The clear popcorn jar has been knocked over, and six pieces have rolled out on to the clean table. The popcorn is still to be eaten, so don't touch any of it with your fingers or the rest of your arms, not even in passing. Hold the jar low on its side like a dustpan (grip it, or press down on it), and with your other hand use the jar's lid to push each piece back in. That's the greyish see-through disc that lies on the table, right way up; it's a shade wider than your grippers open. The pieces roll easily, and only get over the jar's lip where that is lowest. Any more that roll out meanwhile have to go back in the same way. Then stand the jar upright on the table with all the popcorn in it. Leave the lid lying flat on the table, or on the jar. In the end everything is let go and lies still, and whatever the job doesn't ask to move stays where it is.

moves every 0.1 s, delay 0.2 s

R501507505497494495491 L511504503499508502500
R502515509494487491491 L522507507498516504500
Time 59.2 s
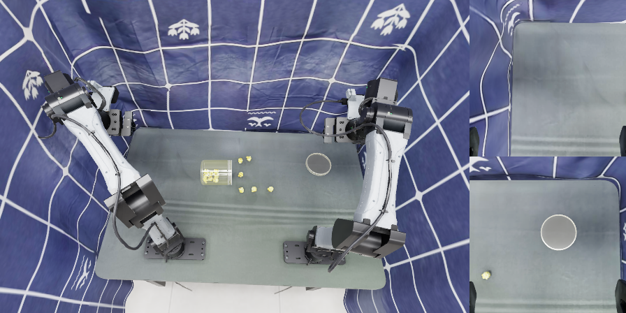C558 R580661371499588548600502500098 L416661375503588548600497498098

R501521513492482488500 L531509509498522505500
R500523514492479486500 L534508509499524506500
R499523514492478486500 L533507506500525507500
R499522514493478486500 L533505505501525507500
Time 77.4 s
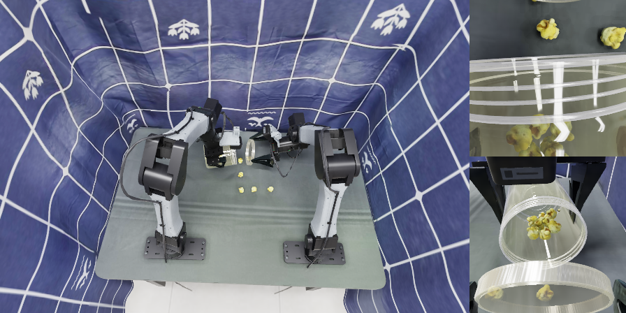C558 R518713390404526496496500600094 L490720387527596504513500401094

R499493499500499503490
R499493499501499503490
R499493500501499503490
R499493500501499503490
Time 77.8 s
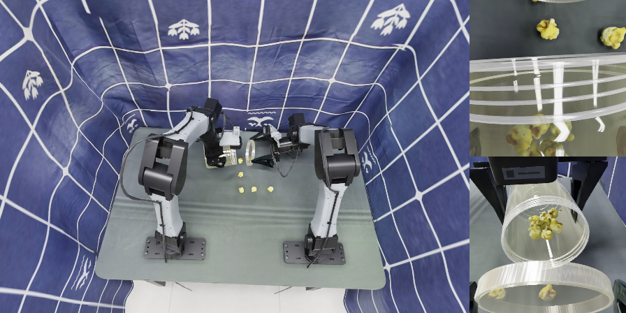C558 R518713389404526496496501600094 L490720387527596504513500401094

R499493500501499503490
R499493501501500503490
R499493501501500503490
R499493500500499503490
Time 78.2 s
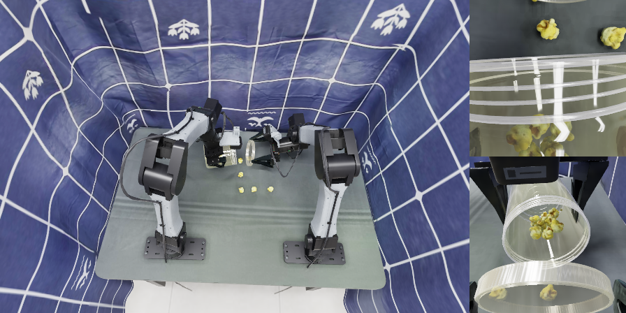C558 R518713389404526495496501600094 L490720387527596504513500401094

R499493499500499503490
R499493500501499503490
R499493501502499503490
R499493501501499503490
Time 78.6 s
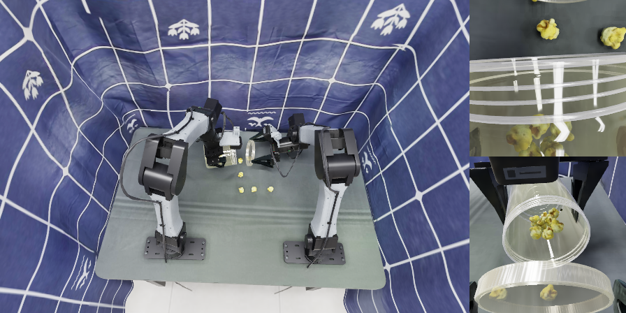C558 R518713389404526495496501600094 L490720387527596504513500401094

R496495502502499505490 L501505500501501504490
R493497502503498507490 L503510500501502508490
R492503500501498506490 L503513500501503510490
R494510496497498505490 L502514500502503511490
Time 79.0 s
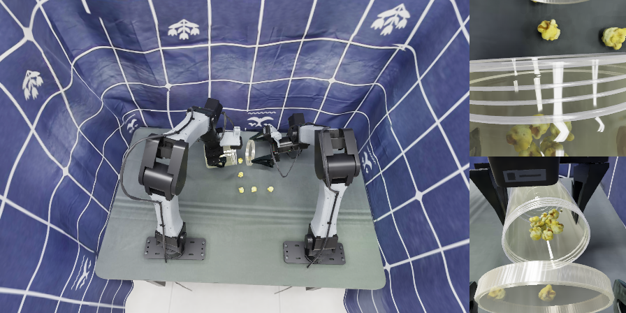C558 R517713390403525496495498600094 L491720387525597504512501401094

R496513496495498504490 L499510502502501510490
R497514497496498503490 L498506502502500508490
R492507497499497503490 L496504502501500505490
R486501497501497503490 L496501502501499503490
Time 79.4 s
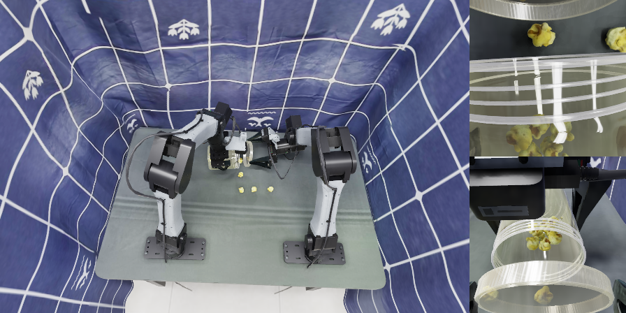C558 R516717390403523494494499600094 L493725386517599505507503400094

R484500497501496502490 L497500502
R486498495496497502490 L497500502
R490496497496498503490 L497500502
R491493498496498504490 L497500502
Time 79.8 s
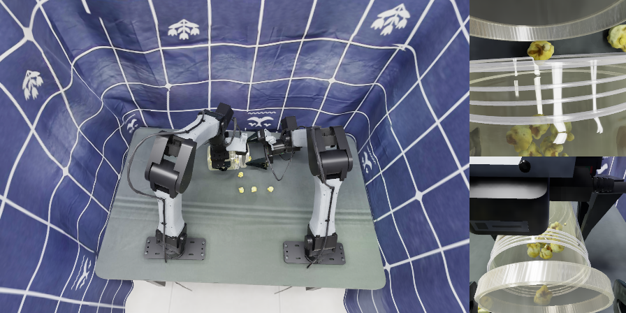C558 R512718389403521491490496599094 L493725386515599505507503400094

R494494499497498502490 L498495504503500496490
R497495502499499500490 L497489505505501489490
R497487505503499497490 L498489504505501485490
R497479506506499495490 L500488501503502482490
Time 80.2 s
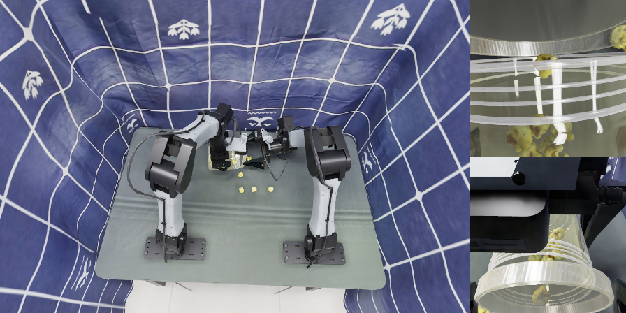C558 R509718389403520490489498599094 L493725387516599506508505400094

R496473507510500491490 L502484500503503481490
R495467507512500487490 L504480499504504480490
R495462508512500485490 L505478499505504478490
R495461509512501484490 L506477499505504477490
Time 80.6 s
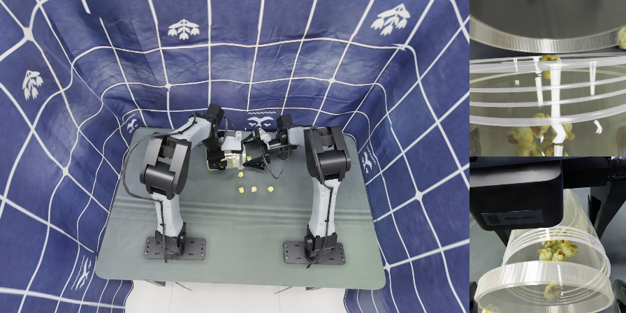C558 R509717387405527488488504599094 L492726387529595508509505401094

R495464508512501484490 L506476499505504476490
R495464507510502484490 L506476499505504476490
R494459507510502484490 L506473498509502476490
R494455506509502485490 L505470498512500477490
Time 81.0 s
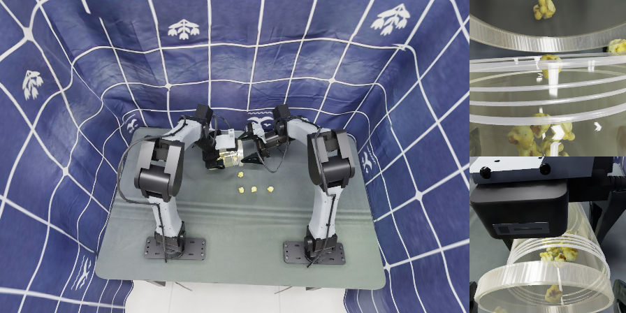C558 R507710387411544488488502599094 L492723388546588510510506401094

R494454506509502487490 L504468497514499479490
R495456506509502488490 L503466498516497480490
R498464506508502492490 L501468497517495482490
R499469506508502495490 L500471496516494484490
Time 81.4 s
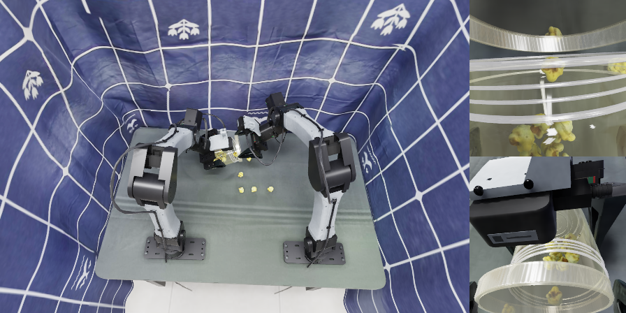C558 R504701387420558489487502599094 L492719388561576521514516402094

R508479506506501502490 L501475496515492488490
R515485506505501508490 L501479496514491491490
R520492505502500513490 L500482497514489493490
R525500503499500516490 L498485499514488494490
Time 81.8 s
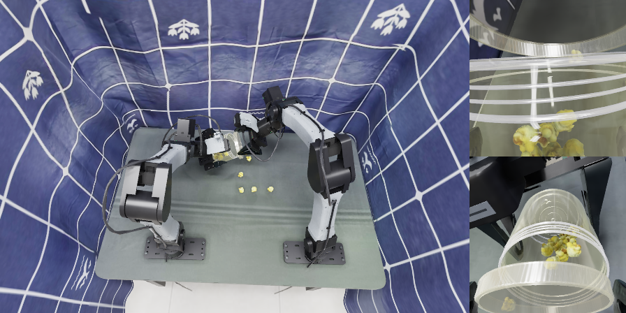C558 R504698388423564491488500599094 L492713389568561541524535409094

R522498501499499516490 L498488499513487495490
R518498499498498516490 L497490499513487496490
R514498498499498514490 L496489500513486497490
R513499499500499512490 L495489502513485497490
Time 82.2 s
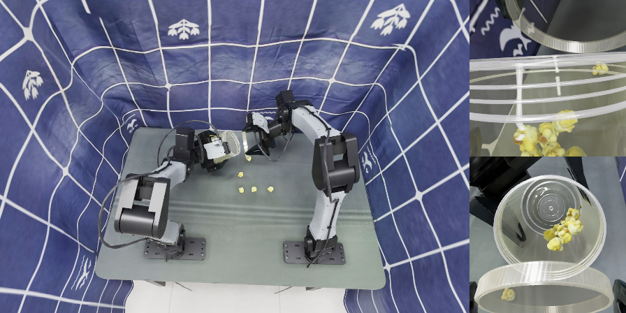C558 R512700389417555491490501599094 L492710390565548560536550421094

R513498500500500510490 L493494503512484498490
R514498501500500510490 L492500503511483498490
R516500502500502510490 L491500503510484498490
R518502503501503510490 L490500503508485497490
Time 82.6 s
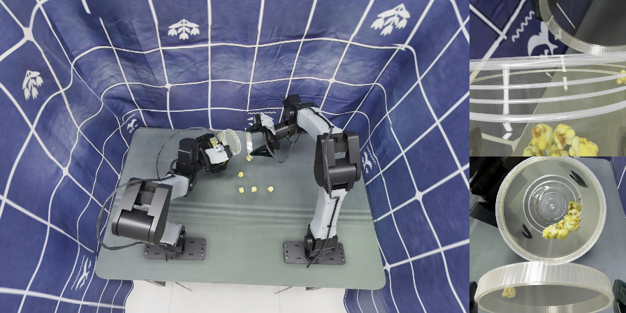C558 R516701389412547490489501599094 L492707390557533575547562437094

R518502504501504510490 L490493503505490497490
R517501506503504510490 L491487503503494497490
R516499505503504509490 L495483505500500500490
R516496503503505509490 L499480507498505503490
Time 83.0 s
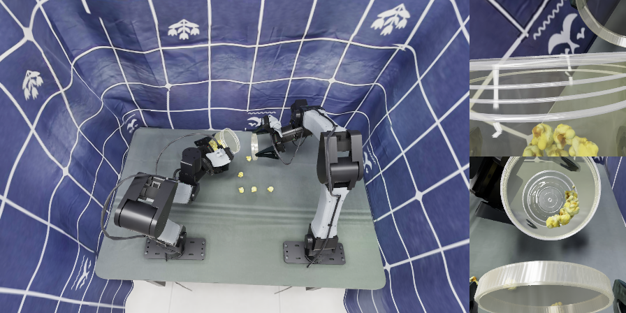C558 R521703389409541493493502600094 L491707390549525583555565448094

R514494503503505508490 L502474511498510505490
R512491502502505507490 L505467513499513505490
R510489502502505507490 L507474510497515506490
R509488501502504507490 L509481508494516506490
